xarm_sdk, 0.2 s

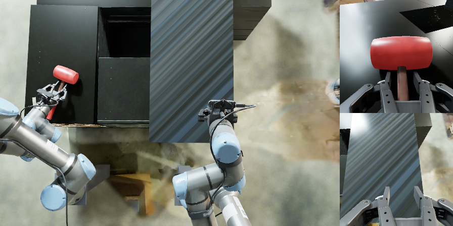R 375 -371 559, 46 -3 -89, -3 -100 2, 47. L 553 402 48, 77 -32 -56, -38 -92 0, 44. Camera 277 -201 1653, 7 0 -100, 0 -100 0
right.set_servo_cartesian([374.7, -370.7, 559.2, 178.7, -27.3, -1.1])
right.set_gripper_position(457)
left.set_servo_cartesian([552.8, 402.2, 47.8, 179.9, -56.1, -22.3])
left.set_gripper_position(431)

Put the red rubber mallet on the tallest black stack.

right.set_servo_cartesian([374.8, -370.6, 559.2, 178.7, -27.3, -1.1])
right.set_gripper_position(460)
left.set_servo_cartesian([553.0, 402.5, 47.9, 179.8, -56.1, -22.3])
left.set_gripper_position(38)
